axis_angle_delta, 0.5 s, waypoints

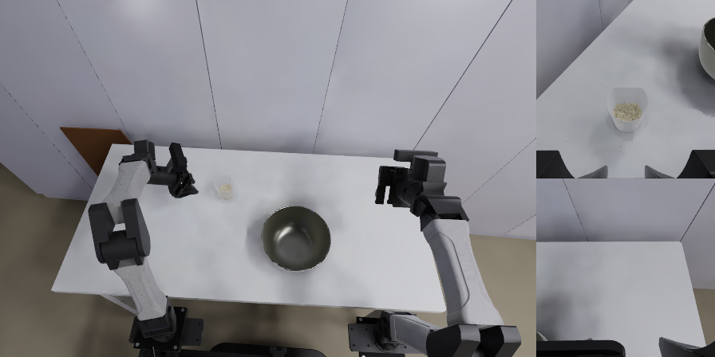R 333 -306 248, 73 0 -68, -1 -100 0, 73. L 420 284 107, 32 -74 -58, -91 -41 2, 40. Camera -113 35 991, 55 0 -84, 3 -100 2

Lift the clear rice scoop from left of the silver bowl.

right position: 0.0 0.0 0.0
left position: 1.1 -2.5 -2.0; rotation: 0.06 0.04 1.00 1.1; gripper: 4.0
